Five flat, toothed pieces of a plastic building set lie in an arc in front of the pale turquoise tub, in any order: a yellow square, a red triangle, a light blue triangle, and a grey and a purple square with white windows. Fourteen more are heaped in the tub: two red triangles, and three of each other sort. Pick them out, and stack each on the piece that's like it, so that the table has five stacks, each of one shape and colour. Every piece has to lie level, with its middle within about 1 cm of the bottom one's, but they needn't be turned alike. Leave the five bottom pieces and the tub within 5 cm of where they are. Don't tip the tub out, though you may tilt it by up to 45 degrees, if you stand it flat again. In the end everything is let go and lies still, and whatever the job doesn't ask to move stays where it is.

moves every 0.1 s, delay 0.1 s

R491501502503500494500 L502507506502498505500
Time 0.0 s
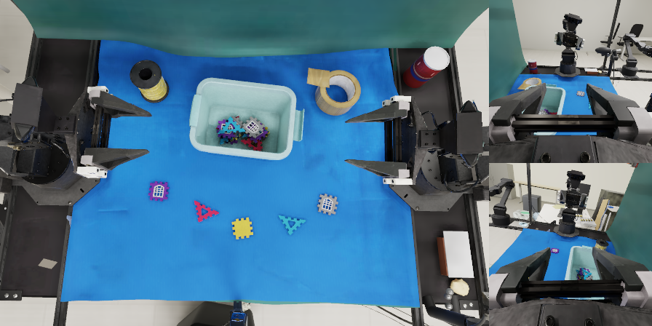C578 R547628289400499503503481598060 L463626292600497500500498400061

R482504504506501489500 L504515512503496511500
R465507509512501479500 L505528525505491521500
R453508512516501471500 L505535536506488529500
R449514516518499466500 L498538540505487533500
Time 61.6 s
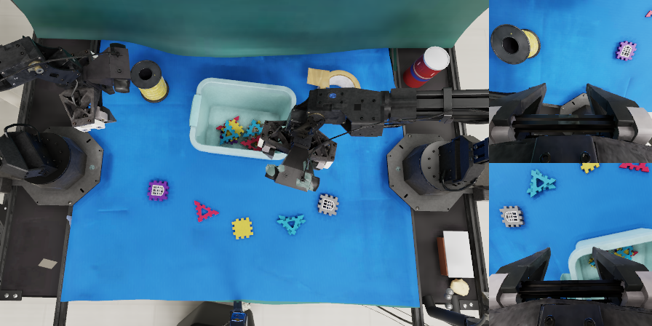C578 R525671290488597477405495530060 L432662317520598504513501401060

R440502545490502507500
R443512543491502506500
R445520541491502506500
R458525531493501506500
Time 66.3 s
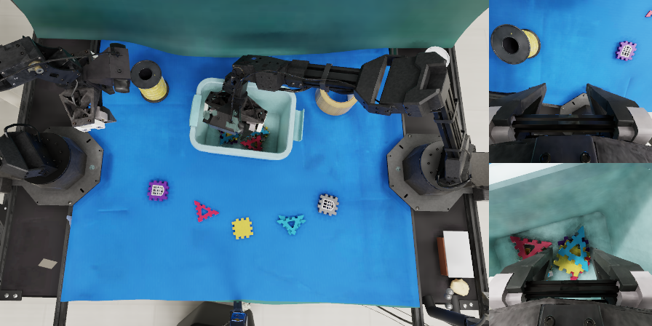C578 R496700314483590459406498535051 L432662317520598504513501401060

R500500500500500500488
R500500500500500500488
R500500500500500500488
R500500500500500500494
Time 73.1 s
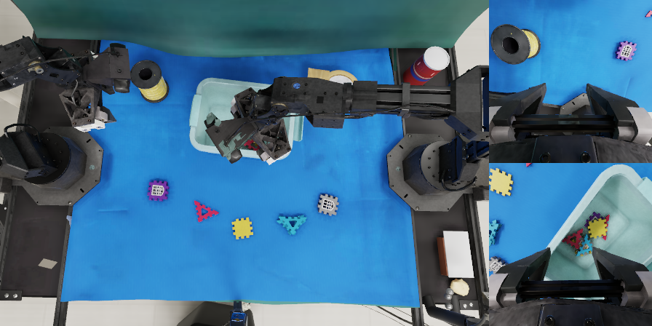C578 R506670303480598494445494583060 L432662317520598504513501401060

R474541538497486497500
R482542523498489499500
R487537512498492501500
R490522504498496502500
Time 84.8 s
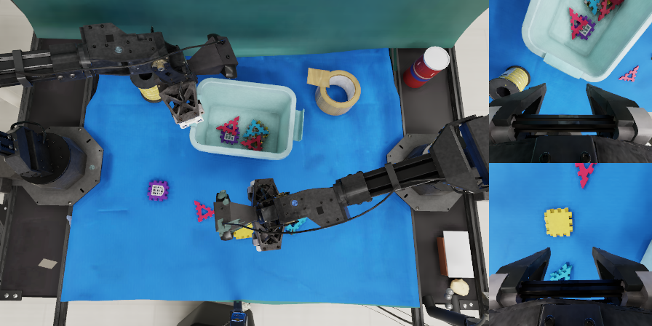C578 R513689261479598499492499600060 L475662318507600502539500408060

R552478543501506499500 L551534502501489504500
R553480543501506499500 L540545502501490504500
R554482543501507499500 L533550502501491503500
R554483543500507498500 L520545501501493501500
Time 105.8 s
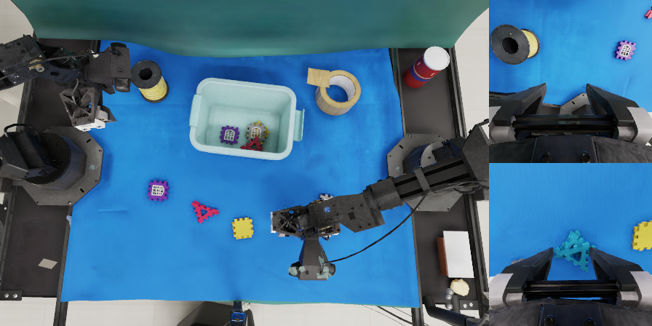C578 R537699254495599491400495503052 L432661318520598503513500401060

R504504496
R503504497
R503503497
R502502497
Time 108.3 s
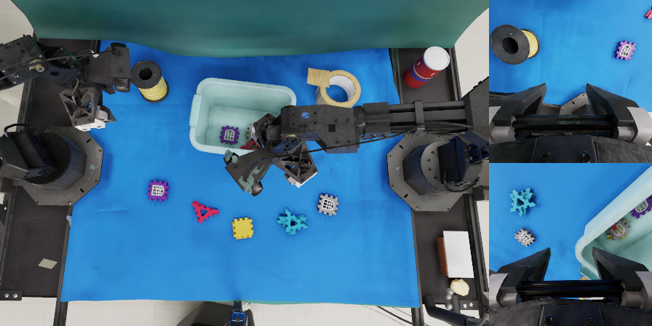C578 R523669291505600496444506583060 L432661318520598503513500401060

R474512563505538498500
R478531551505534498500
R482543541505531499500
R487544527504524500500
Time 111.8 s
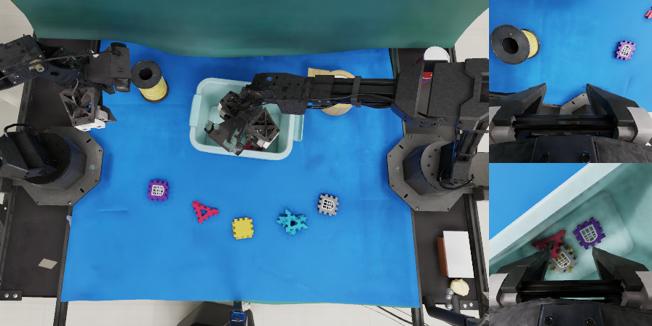C578 R503694311483598487422495562060 L432661318520598503513500401060

R505526497498500497500
R506521497498500497500
R505517497498499497500
R505514498
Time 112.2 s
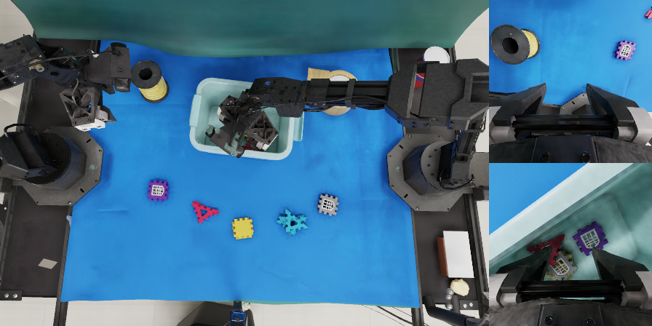C578 R503698311482597486421494561060 L432661318520598503513500401060

R505512497
R505512497
R505512498
R504509497
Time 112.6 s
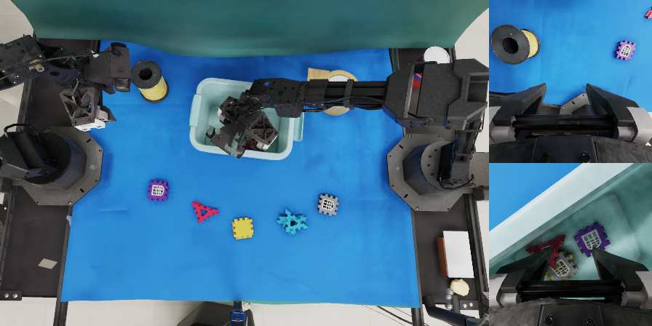C578 R503700311483597485421496561060 L432661318520598503513500401060

R503505498
R503503499
R502503500
R501502500
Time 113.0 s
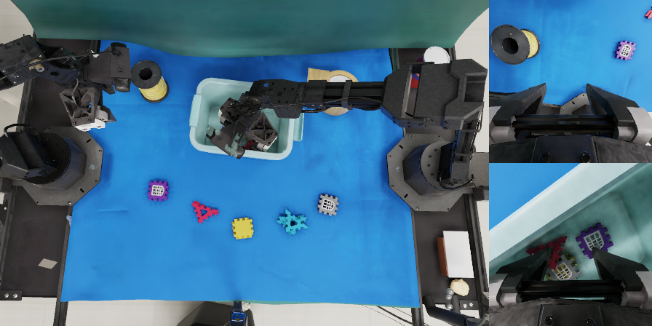C578 R503701311484597485421497561060 L432661318520598503513500401060

R501502500
R501502501
hold
R501501503
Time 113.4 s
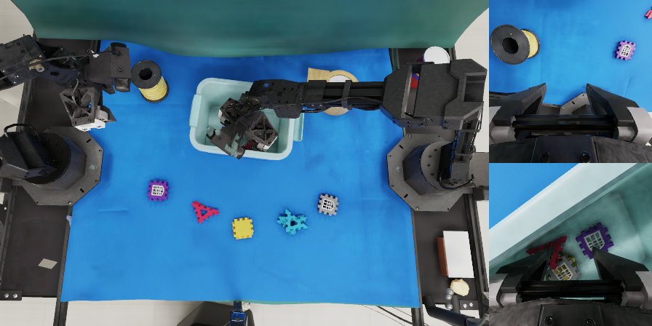C578 R503701311484597484421497561060 L432661318520598503513500401060

R502502506
R502500508
R502501510
R502499512
R502499513
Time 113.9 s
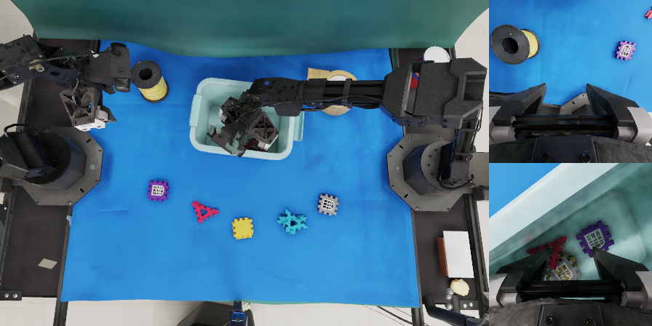C578 R504701311485597483420498560060 L432661318520598503513500401060

R500499511
R499499510
R498498508
R499498507
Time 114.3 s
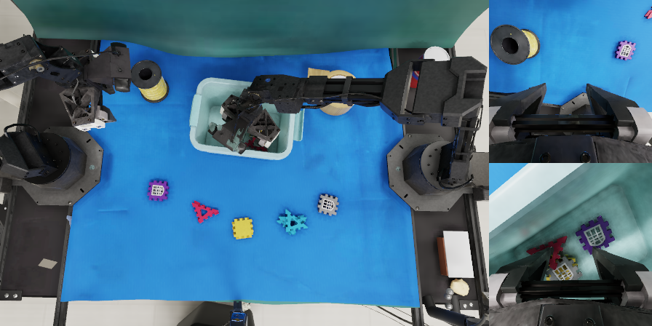C578 R505701313485597483420499560060 L432661318520598503513500401060

R500500500500500500500
R500500500
hold
hold
hold
hold
hold
R500500502
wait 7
R500490501
R500479501
R499467501501494501500
R496455501501489503500
R494460500502477504500
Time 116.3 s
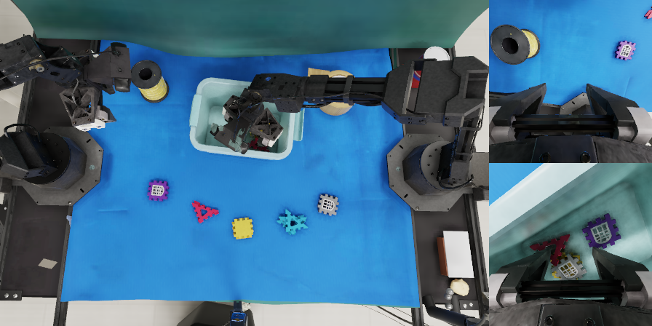C578 R507699312490598482418503557060 L432661318520598503513500401060

R495472499501468504500
R497482498500464504500
R497487498500464504500
R498492497499463503500
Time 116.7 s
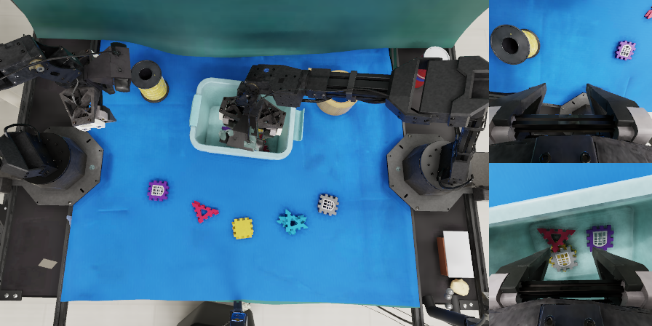C578 R508692312496598479402500521060 L432661318520598503513500401060

R498492496498463503500
R497492495497468502500
R497492495497474502500
R496492495498482502500
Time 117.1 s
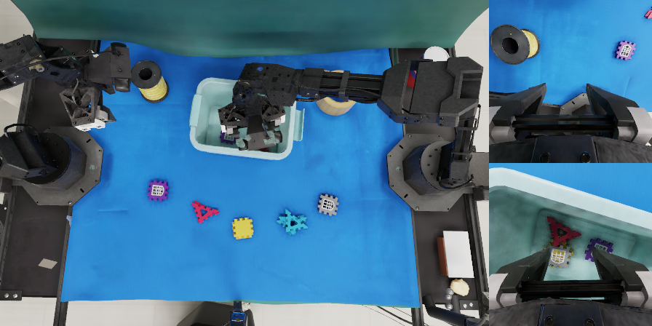C578 R509692311505597476402499478060 L432661318520598503513500401060

R496492495499488503500
R495493496500493502500
R494492496500496502500
R494493497
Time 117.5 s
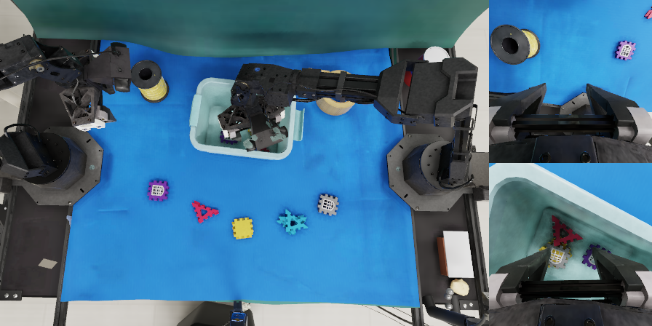C578 R510692311508596474406498466060 L432661318520598503513500401060

R495493497
R494492497
R494492497
R495493497
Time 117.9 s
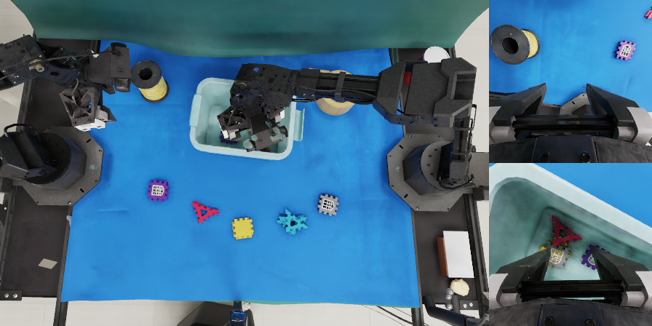C578 R510692310508596474406498465060 L432661318520598503513500401060

R497496498
R498497500
R499497501
R500498501
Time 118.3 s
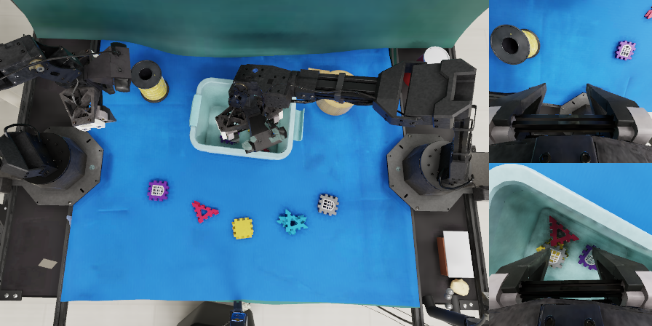C578 R509691310507596475407497464060 L432661318520598503513500401060

R500498501
R500498501
hold
R500498501
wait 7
R501488500502505500500
R502477500502509499500
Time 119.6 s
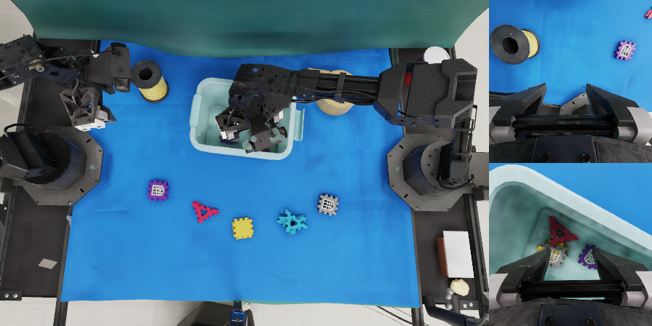C578 R509690310507597475407497465060 L432661318520598503513500401060

R513460501505522498500
R523448502507532498500
R535450503508539498500 L510499499500504500500
R543461503507541497500 L520498499500508501500
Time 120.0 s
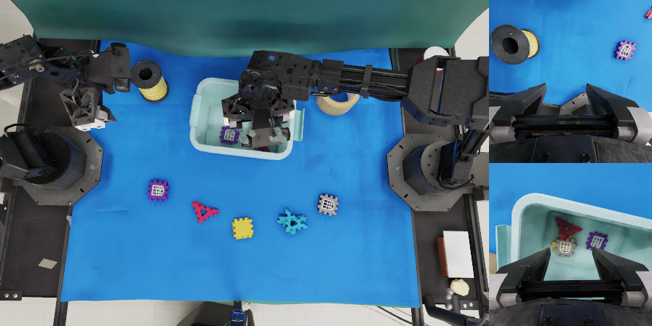C578 R513675310501598480400499494060 L432662318520598503513500401060

R547475504506542497500 L541495499501520503500
R548483505505542498500 L556493500501530504500
R548490505504542499500 L561495499500537504500
R549494505503542500500 L559496499499538503500
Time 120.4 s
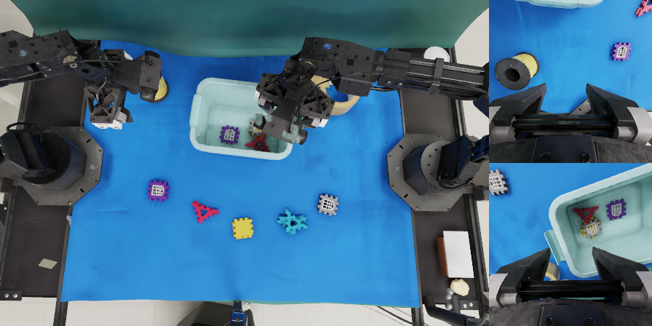C578 R529663311493599488411499546060 L446661317515599498487500401060

R550498504502542500500 L554498499497538503500
R550501505502543500500 L551499498497539502500
R551503505501543501500 L549501498496539501500
R552505505500542502500 L548502497495539500500
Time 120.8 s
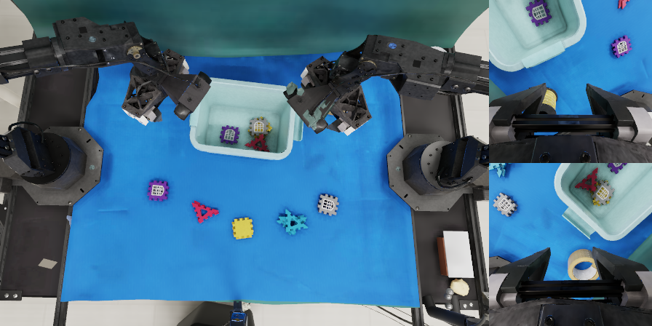C578 R546658312486599496448495585060 L464663317507599489442495419060

R557507505499542503500 L548505497494538498500
R561510506498542503500 L546508497493538498500
R556512505498535502500 L545513497492538497500
R549513505498527501500 L545517496492538496500
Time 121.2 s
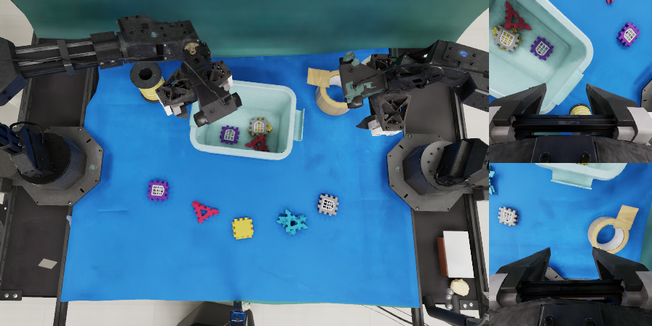C578 R566657314479598505497494600060 L481667317499598479411489456060

R534513503497517499500 L541527496491537495500
R523513502497511498500 L538535495490537494500
R511512501497505497500 L526535496492530494500
R504511500497502497500 L517532497493522495500
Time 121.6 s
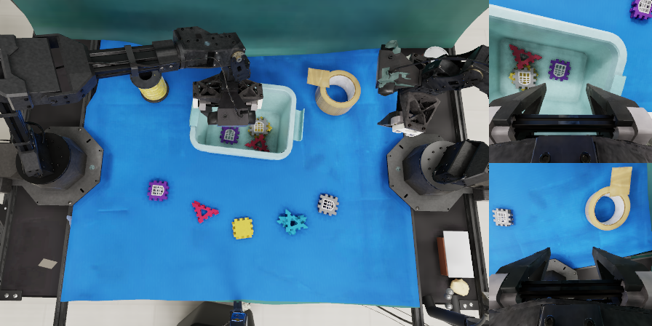C578 R578657315476597509518495598060 L494681317490595470400490501060

R501511500497501496500 L509520497496513496500
R500511501497501496500 L506510497498508496500
R500511501497501496500 L505498499500503496500
R500510501497500496500 L503494498500502497500
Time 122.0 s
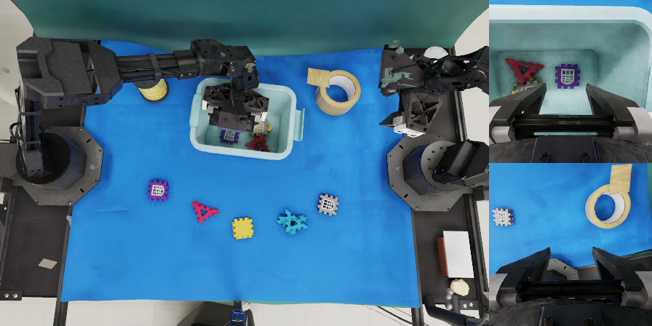C578 R579658315476597509519496598060 L497691316488593467402493517060

R500508500498500497500 L502492498
R500505500 L501491497
R500503500 L501491497
L501491497
